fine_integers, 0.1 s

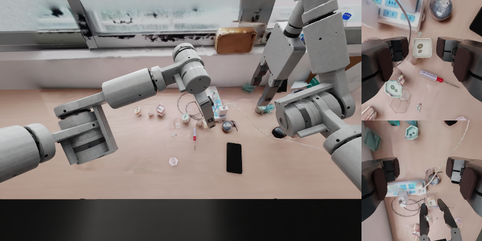R 578 -352 201, 0 -2 -100, -100 0 0, 101. L 524 -139 62, 12 -29 -95, -94 -33 -2, 68. Base. Head 0 58. Camera 65 -1 794, 53 0 -85, 0 -100 0
57799,-35172,20125,22135,-22076,282,10100,52408,-13888,6189,24054,-17104,4033,6798,0,0,0,4,10107

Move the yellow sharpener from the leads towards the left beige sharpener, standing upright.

57790,-35163,20125,22143,-22074,273,10100,52461,-13840,5611,24083,-17070,4023,7341,-1,10,6,1,10107
